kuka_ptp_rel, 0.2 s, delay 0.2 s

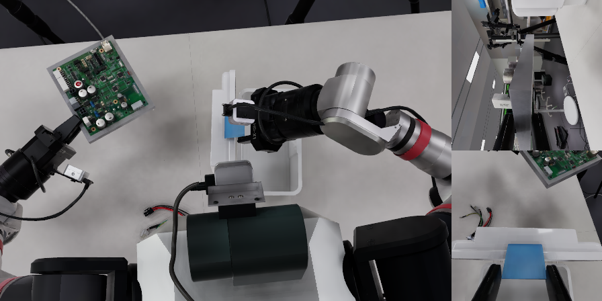R joints -34 -52 30 -128 110 -66 62, 275 -45 275, 8 66 -75, 99 -11 0, 48. L joints -13 48 -21 -54 172 73 -41, 329 311 211, 64 -77 -1, 0 1 -100, 16. Camera 85 14 1212, 15 -1 -99, -10 -100 0

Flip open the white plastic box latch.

R: PTP_REL {A1 -0.28, A2 1.75, A3 0.68, A4 1.29, A5 0.11, A6 1.14, A7 -0.64}
R: GRIP(46.0)
L: GRIP(0.0)
